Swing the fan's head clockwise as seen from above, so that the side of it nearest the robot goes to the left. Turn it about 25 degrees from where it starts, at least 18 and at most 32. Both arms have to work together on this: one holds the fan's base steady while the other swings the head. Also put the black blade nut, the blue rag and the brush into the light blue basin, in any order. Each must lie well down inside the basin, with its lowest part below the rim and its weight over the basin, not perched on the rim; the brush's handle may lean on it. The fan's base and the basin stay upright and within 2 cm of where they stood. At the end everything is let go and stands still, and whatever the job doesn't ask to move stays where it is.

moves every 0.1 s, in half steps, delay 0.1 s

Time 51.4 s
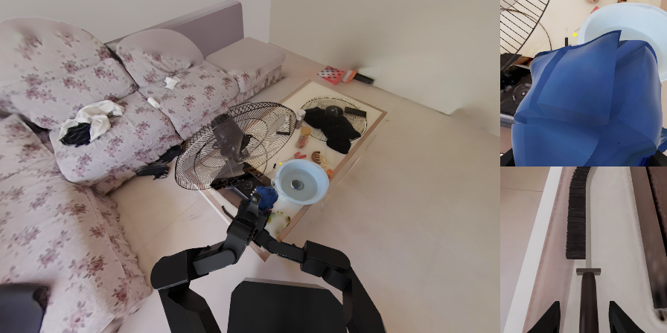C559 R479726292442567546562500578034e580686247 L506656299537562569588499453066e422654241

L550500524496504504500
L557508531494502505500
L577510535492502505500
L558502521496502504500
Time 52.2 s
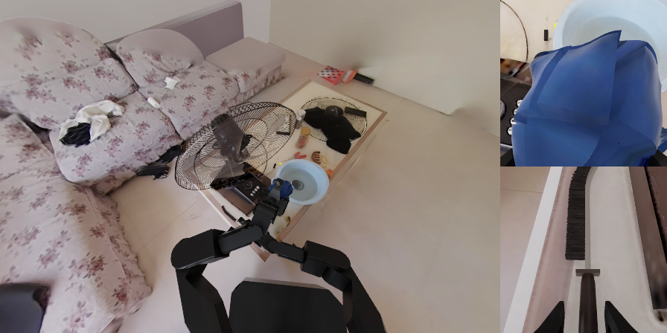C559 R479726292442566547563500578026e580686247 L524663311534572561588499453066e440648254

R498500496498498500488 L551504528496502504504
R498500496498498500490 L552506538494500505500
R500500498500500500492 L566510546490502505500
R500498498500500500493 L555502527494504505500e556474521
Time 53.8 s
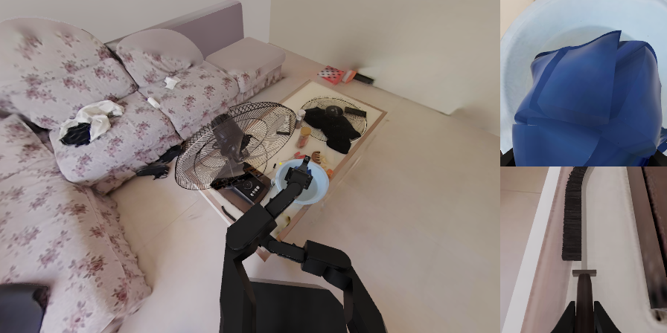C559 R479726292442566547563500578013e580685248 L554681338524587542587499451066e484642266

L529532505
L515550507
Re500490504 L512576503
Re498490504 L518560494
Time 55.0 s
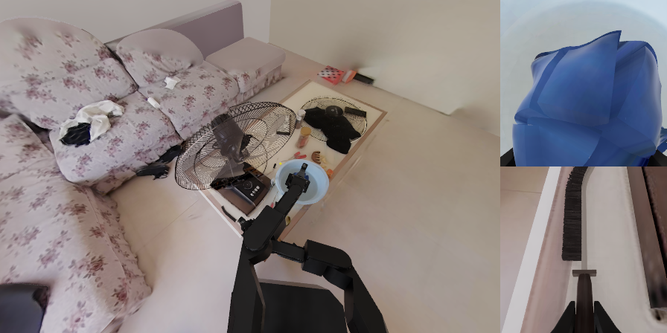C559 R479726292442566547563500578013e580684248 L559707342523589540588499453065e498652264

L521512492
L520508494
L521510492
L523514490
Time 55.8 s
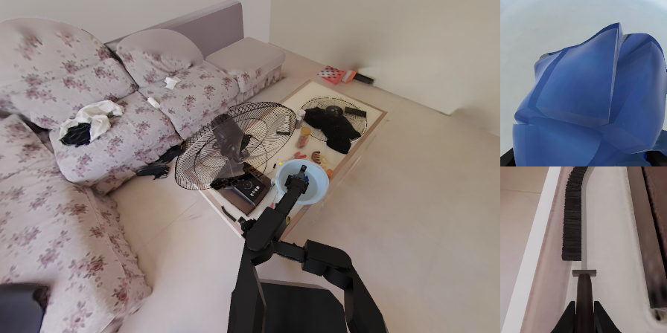C559 R479726292442566547563500578013e580684248 L559712343522589540588499453065e500654264

L523502488502504502535
L525502488502506502535
L525502488500506500523
L521496492500504500505
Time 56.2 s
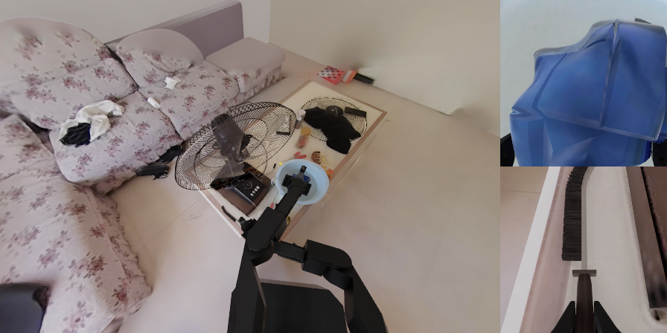C559 R479726292442566547563500578013e580684248 L559713342522589540588500453097e500655264

L514494497
L502494502
L496494504
L496496502
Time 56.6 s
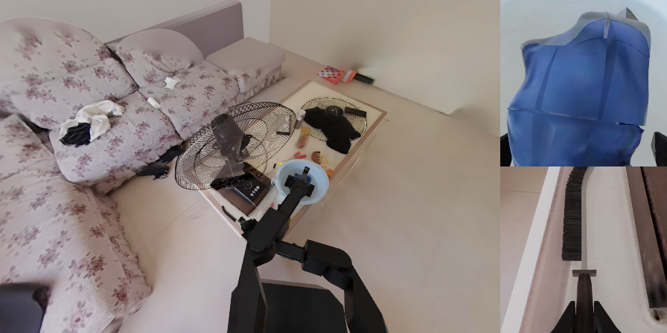C559 R479726292442566547563500578013e580684248 L563713341523589539587499451099e502655264

L496498502
L498498502
L496498502
hold
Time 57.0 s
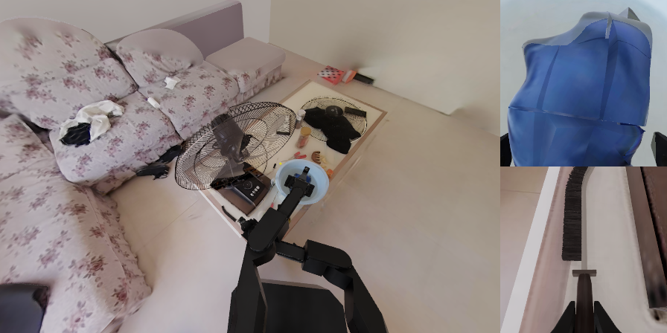C559 R479726292442566547563500578013e580684248 L562713341523589539587499451099e502655264

hold
hold
hold
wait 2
L494468503
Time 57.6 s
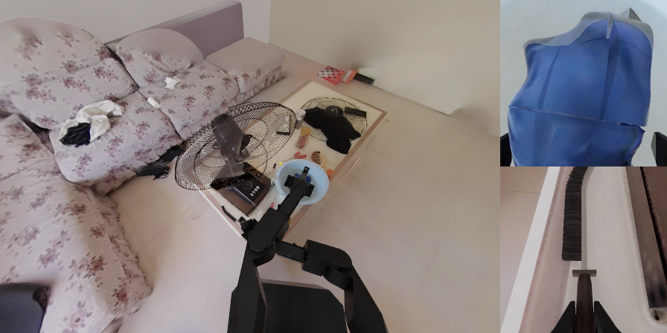C559 R479726292442566547563500578013e580684248 L562713341523589539587499451099e502654264

L492436503502500498500
L490392505508500495500
L488372501510500495500
L496380496509504493500
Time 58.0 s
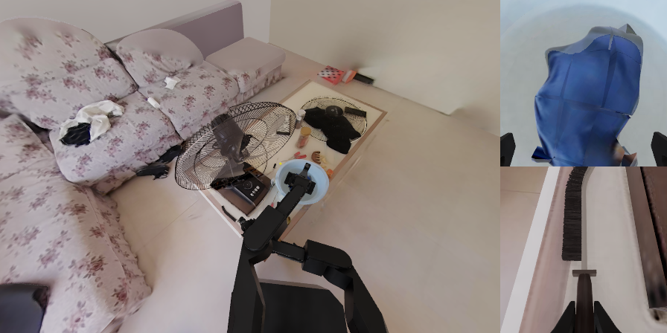C559 R479726292442566547563500578013e580684248 L560700341521589541588501452099e498650265

L503398492507504493500
L503446492
L502482496
L496502498
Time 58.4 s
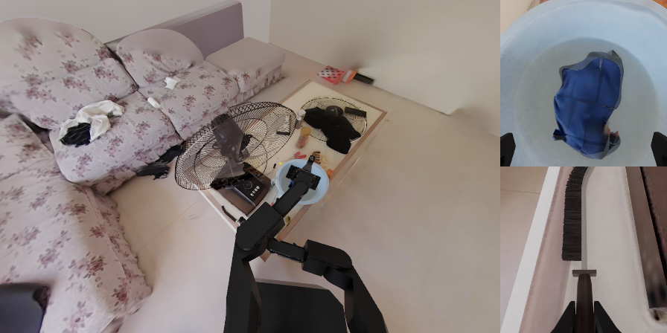C559 R479726292442566547563500578013e580684248 L561684341524586545587502451099e492642265

L494504499
L494504499
L496504498
L494502501
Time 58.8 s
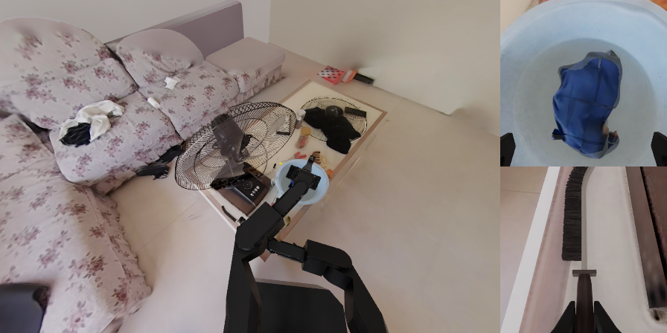C559 R479726292442566547563500578013e580684248 L560684341524586545587501451099e492642265

hold
hold
hold
hold
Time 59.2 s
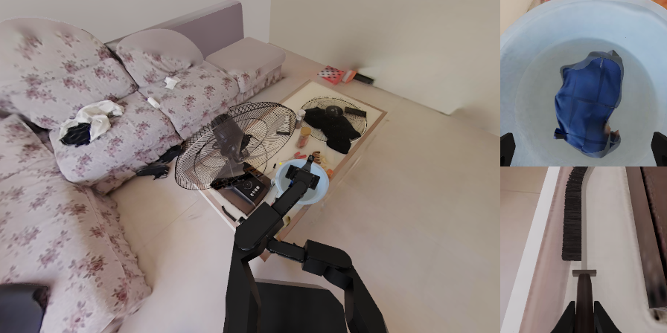C559 R479726292442566547563500578013e580684248 L560683341525586544587500451099e490643265

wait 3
R500500498500500500490 L480490484504500498495
L459478470510500495495
L446468461515504492487
L450466457518504494490
L461466450516506494496
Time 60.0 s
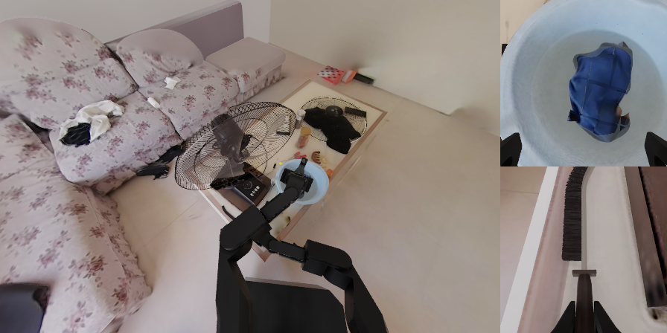C559 R480726292442566547563500578013e581684248 L550680336526583549589499454086e476645265

L469464449515508492491
L461462454517506492491
L451464454518502494495
L473476470512502497500
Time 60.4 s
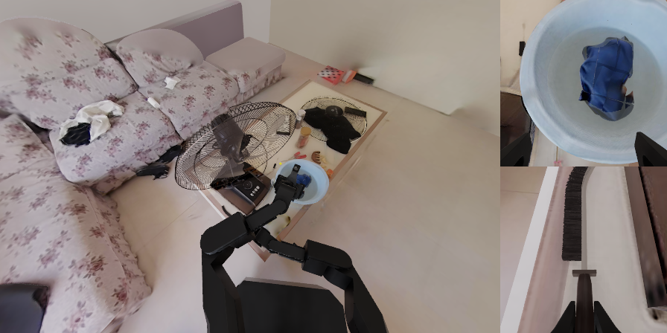C559 R479726292442566547563500578013e581684248 L541674327531576557588499453075e461647263

L477476470512504497490e460516486
L468472465514502495490e452520481
L451470454513502493495
L463478475512500497500
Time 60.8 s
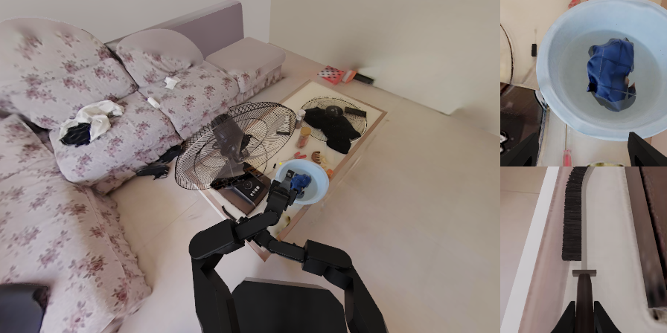C559 R479726292442566547563500578013e580684248 L533669321534571562588499453064e450649259

L469474475514502495491
L465472467513502493491
L442468463516500495495
L460476480512500497500
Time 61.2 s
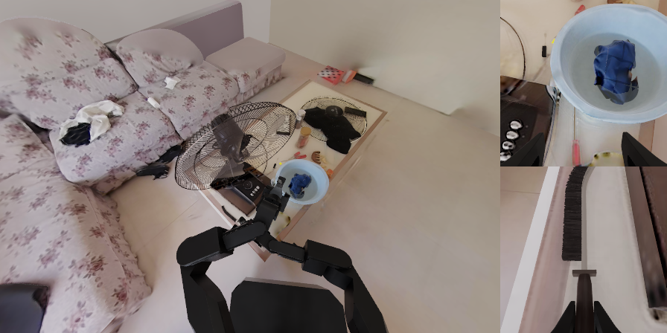C559 R479726292442566547563500578013e580684248 L525665315537565567588499453055e440651254

L468474479512502497490
L461472474514502495490
L439468468515500493495
L456480482512498495500e461514468
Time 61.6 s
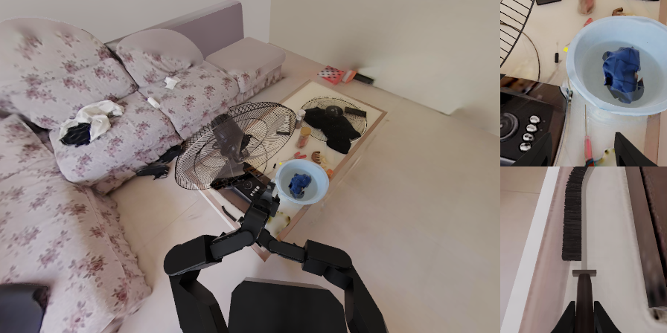C559 R479726292442566547563500578013e580684248 L515660311538557573588500453045e430652248

Re498490504 L466482479510500497495e467516471
Re498490504 L461476476514500495495
L437468474516496495500
L454478486510496497500
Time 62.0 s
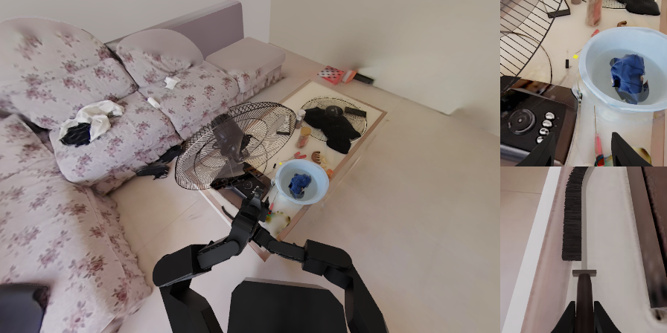C559 R479726292441566547563500578013e580683248 L505655307539550577589500455040e422654241

L462482486510498497500
L460478482514498497500
L432474478514492497500
L454480486508494497500
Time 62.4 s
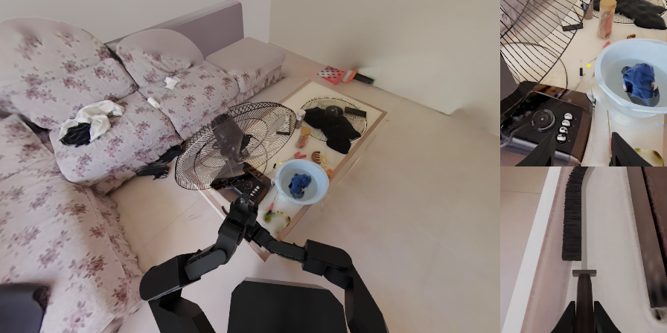C559 R479726292441566547563500578013e580683248 L497652304539543581590500457040e414655233

L461480488510496497500
L454478486512498497500
L428476485514492497500
L449482493510494497500e476504458
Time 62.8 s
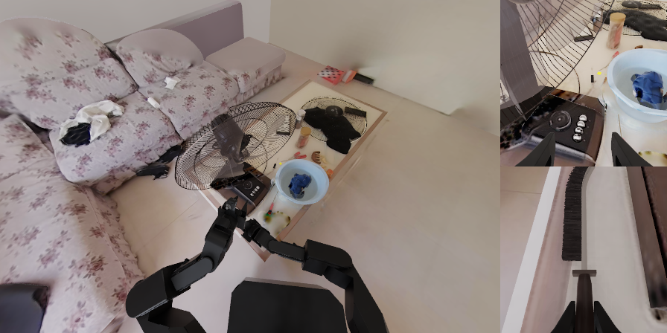C559 R479726292441566547563500578013e580683248 L485647301536535586592501461040e407654222

L459486492508496499500e480506462
L453480494512496497500
L429474493514492497500
L447482497508492499500
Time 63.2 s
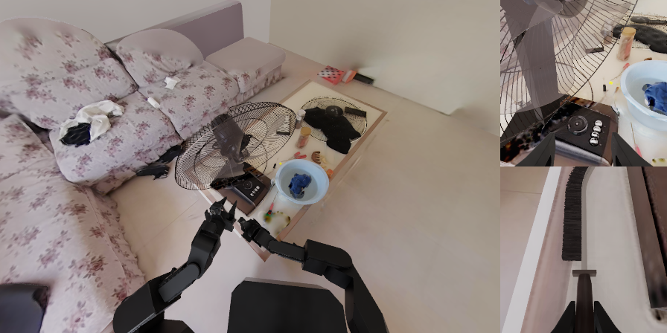C559 R479726292441566547563500578013e580682249 L475643299534527590593501464040e401654212

R500482502 L451486497506494497500
R500466500 L447480497512496495500
R498452500 L415478498514488497500
R494460499 L440486502508490497500
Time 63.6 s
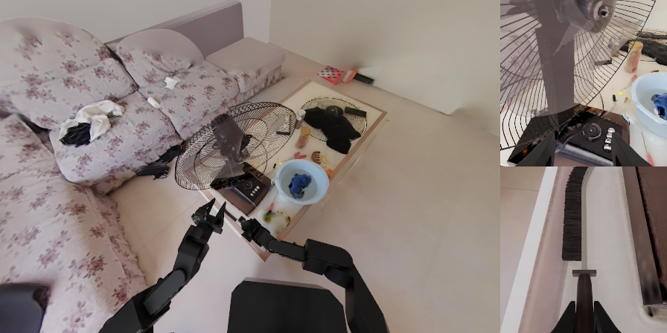C559 R480724292443568547563500578013e581681249 L465639297533519593594501466040e397650201

R496452500503502506490 L446488501506492499500
R504444502501506506490 L444480499512494495500
R502430502503504506490 L413478498512488497500
R500446504503502506490 L438484502506490499500
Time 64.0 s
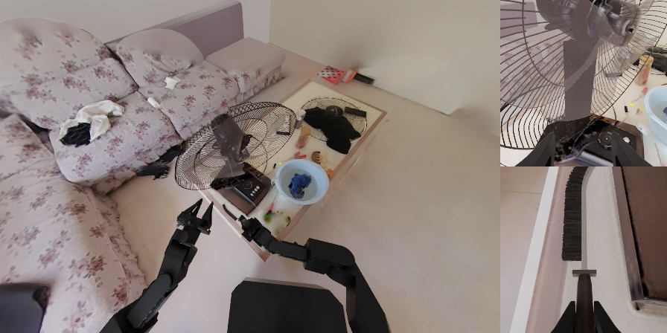C559 R481718292445568548565499576013e582678250 L454635296530511595595501470040e394644191

R504440504505506508490 L442486503506490499500
R516438504503514506490 L448482501512494495500
R517426506505512508490 L430486498508490497500
R511430507507508507490 L436486500506490499500
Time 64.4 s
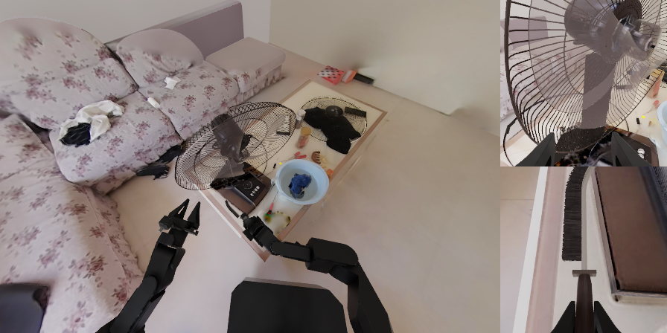C559 R485710293448568552571500570013e583675251 L444631295526504597597500474040e393637182

R509444505507506505490 L452492502506494499500
R507452505507506505490 L462500502504496498500
R505456506505504506490 L464500501502494498500
R504460504505502506490 L470498503
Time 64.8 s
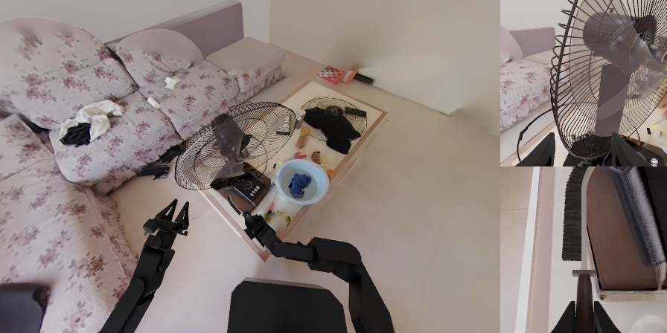C559 R487703294450566556575500566013e585672252 L436628294523499597597500477040e394631177

R504464504504504504490 L476500504502496500500
R504466504504504504490 L476500504
R500464504507502505490 L476502502
R500464502505502506490 L474498500502496498500
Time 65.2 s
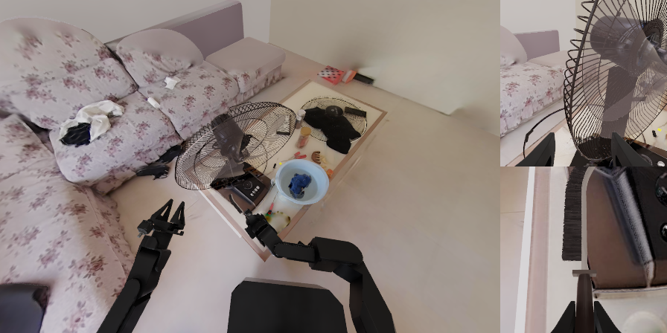C559 R489700295452566557577500564013e585671253 L433627294522497598598500478040e394630175

R502468504504502504490 L478500502
R500472504504502504490 L486504503
R498478504504500504490 L492504505
R496480502504500504490 L492504503
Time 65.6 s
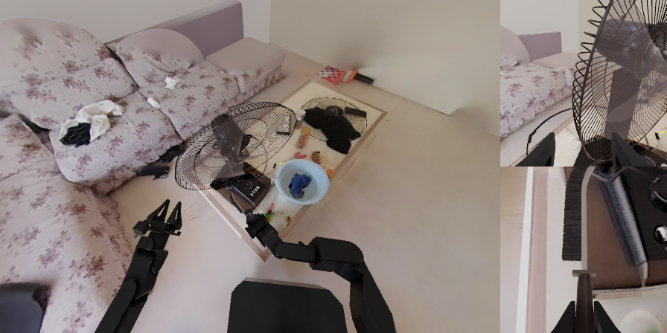C559 R489698295453566558578500563013e585670253 L430627293521496598598500479040e394628174

R498480502 L492504503e502492500
R496480502504500504490 L492504503
R496484500 L494500503
R498490500 L498490500
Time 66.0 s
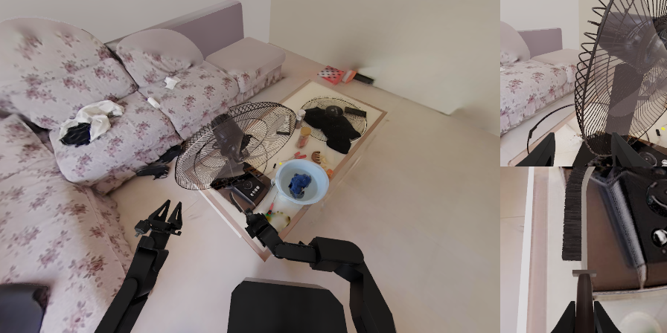C559 R489697295452565559578500563013e585670253 L430629294520498598598499480040e394628174

R498494500 L500492500
L500492500
L500496500
hold
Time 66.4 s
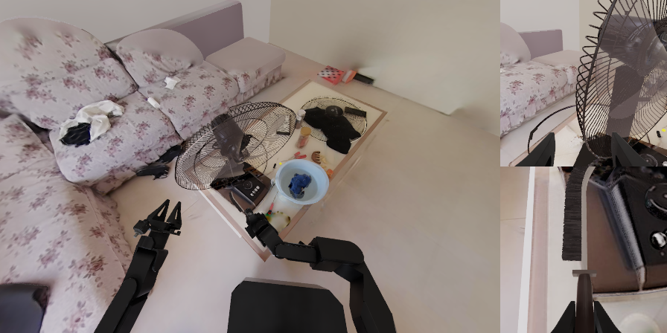C559 R489696295452564559578500563013e585670253 L429628294520497598598499480040e394628174

hold
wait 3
R527494510498508500490
R554488519494516499490
R571482528494520499490
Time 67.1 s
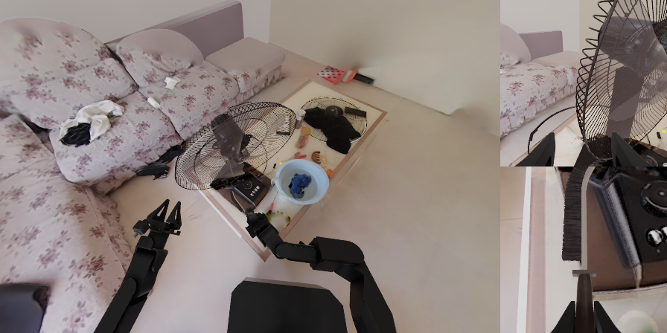C559 R491695296454565560580501560013e587669253 L429628294520497598598499480040e394628174

R575482531496522498490
R571486526494520497490
R568486522494520497490
R571482526494520499490
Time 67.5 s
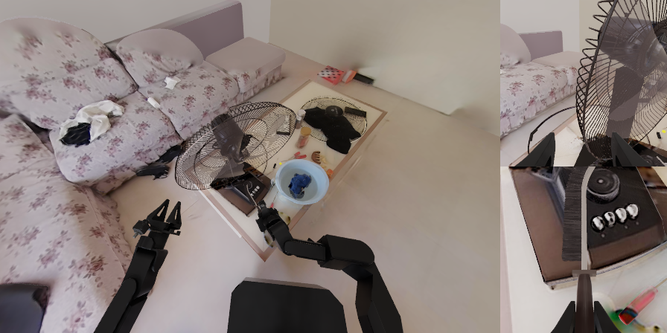C559 R506692302465569563588502547013e594666253 L429628294520497598598499480040e394628174

R571484526494520499490
R546492518496514498490
R544492516496512498490
R558492519494518499490e526494496
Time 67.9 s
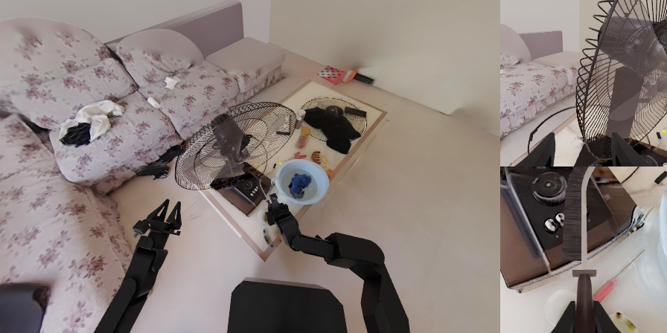C559 R517689306474571565593502536013e599662253 L430628294520497598598499480040e394628174

R577486527494522499490e534488495
R552490521496514498490
R550494521496514496490
R561496524492520497490
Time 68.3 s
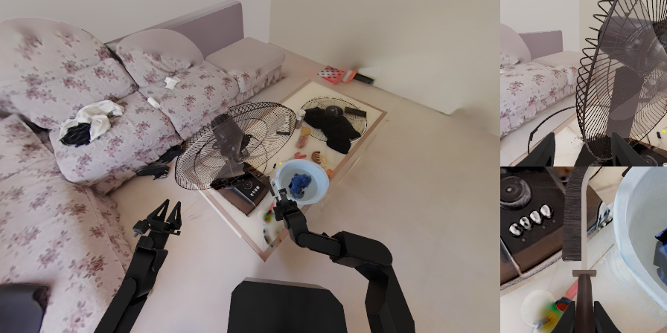C559 R527687309481573565596501527013e604661253 L430628294520497598598499480040e394628174

R575496533492526497490
R585508546486530497490
R577522549482530496490
R554520539486524497490
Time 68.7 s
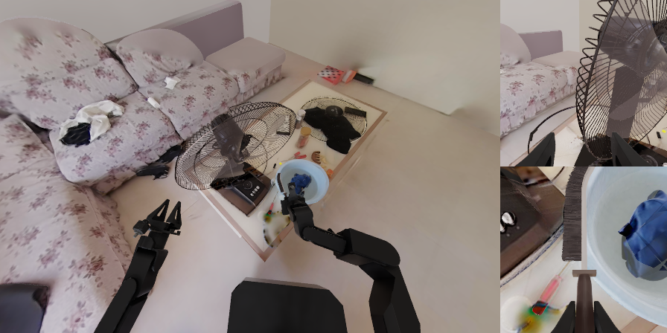C559 R539686314492578562599501512013e607656253 L430628294520497598598499480040e394628174

R539524532478518498490
R529534529468514499490
R528532540470518499490e469464511
R515530533474516500490e465464511
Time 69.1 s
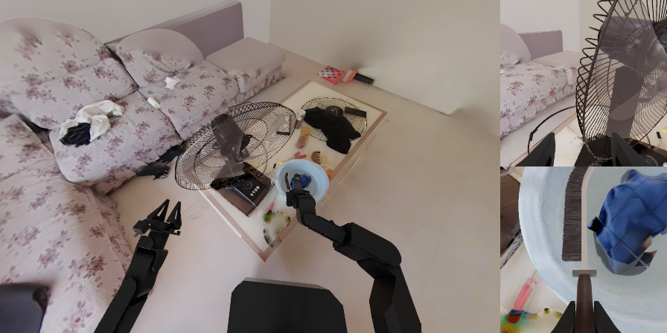C559 R546691320498588548600502501013e605653253 L430628294520497598598499480040e394628174

R517522529482512496490
R514528517482510498490
R513530515486508497490
R509524511488506499490
